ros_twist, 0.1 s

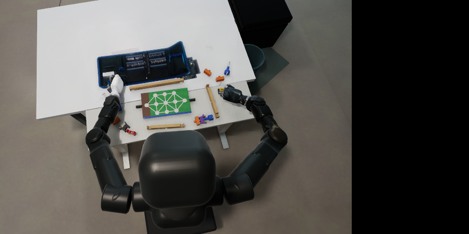R 534 -322 43, 65 6 -76, 0 100 9, 57, tips -34 79 169, -36 153 179, -33 94 115, -52 95 113, -70 99 108. L 648 349 28, 59 64 -49, 72 -69 -3, 26, tips 3 89 164, 5 139 176, 14 99 112, 32 102 111, 50 107 111. Camera 25 -5 1151, 31 -2 -95, -8 -100 -1

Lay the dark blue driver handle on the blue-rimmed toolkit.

right_twist: {linear: {x: 0.000, y: 0.000, z: 0.000}, angular: {x: 0.00, y: 0.00, z: 0.00}}
right_gripper: {position: 0.062}
right_thumb: {thumb_x: 0.000, thumb_y: 0.000, thumb_z: 0.000}
right_index: {index_x: 0.000, index_y: 0.000, index_z: 0.000}
right_middle: {middle_x: 0.000, middle_y: 0.000, middle_z: 0.000}
right_ring: {ring_x: 0.000, ring_y: 0.000, ring_z: 0.000}
right_little: {little_x: 0.000, little_y: 0.000, little_z: 0.000}
left_twist: {linear: {x: -0.001, y: 0.005, z: -0.011}, angular: {x: 0.00, y: 0.00, z: 0.00}}
left_gripper: {position: 0.000}
left_thumb: {thumb_x: 0.000, thumb_y: 0.000, thumb_z: 0.000}
left_index: {index_x: 0.000, index_y: 0.000, index_z: 0.000}
left_middle: {middle_x: 0.000, middle_y: 0.000, middle_z: 0.000}
left_ring: {ring_x: 0.000, ring_y: 0.000, ring_z: 0.000}
left_little: {little_x: 0.000, little_y: 0.000, little_z: 0.000}
